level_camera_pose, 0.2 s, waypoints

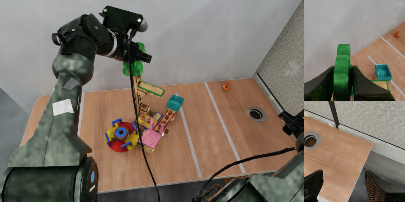R 424 458 205, 45 85 28, 53 0 -85, 58. L -54 339 433, 35 69 63, 88 0 -48, 22. Camera 657, 0 80 60, 100 0 0
R606614301545585528553500415058 L487585358535569563588500452022

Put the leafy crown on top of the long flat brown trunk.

R606614301545585528553500415059 L487586358535569563588499452000
